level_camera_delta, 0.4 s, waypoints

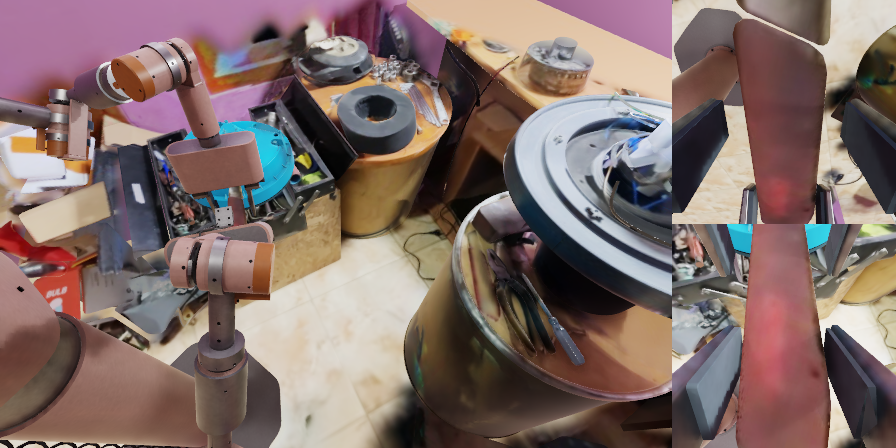R -197 519 337, -13 78 61, 98 0 22, 42. L -213 523 401, 4 98 -18, 98 0 22, 61. Camera 653, -2 82 58, 100 2 0

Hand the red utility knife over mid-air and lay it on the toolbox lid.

R500500500500500500458 L500500500500500500439
